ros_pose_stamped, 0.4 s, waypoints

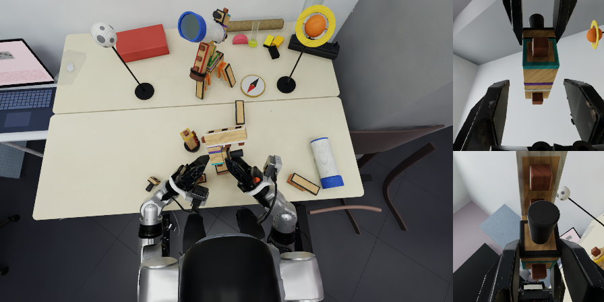R 248 -12 234, 64 65 41, 65 -16 -75, 31. L 244 49 221, 41 -75 53, 65 -17 -74, 47. Camera 138 0 703, 27 -1 -96, -5 -100 0
right_pose: {position: {x: 0.2482, y: -0.0125, z: 0.2341}, orientation: {x: -0.540, y: 0.046, z: -0.539, w: 0.645}}
right_gripper: {position: 0.0310}
left_pose: {position: {x: 0.2438, y: 0.0494, z: 0.2213}, orientation: {x: 0.002, y: 0.487, z: -0.765, w: 0.421}}
left_gripper: {position: 0.0466}

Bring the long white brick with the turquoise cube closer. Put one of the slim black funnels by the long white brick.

right_pose: {position: {x: 0.2925, y: -0.0781, z: 0.1721}, orientation: {x: -0.660, y: -0.050, z: -0.571, w: 0.485}}
right_gripper: {position: 0.0191}
left_pose: {position: {x: 0.2437, y: 0.0532, z: 0.2173}, orientation: {x: 0.001, y: 0.492, z: -0.762, w: 0.422}}
left_gripper: {position: 0.0474}
